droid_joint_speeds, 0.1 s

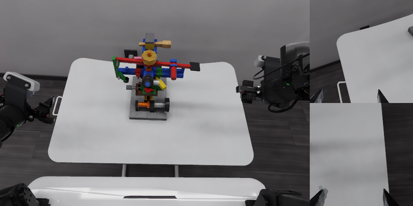R joints -1 76 57 -47 -2 5, 305 -307 190, 38 4 -93, -10 -99 -8, 59. L joints 20 53 17 6 30 28, 302 317 186, 86 -22 -47, -33 -93 -17, 59. Camera 0 -1 700, 48 -2 -88, 1 -100 3

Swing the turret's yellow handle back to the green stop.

done
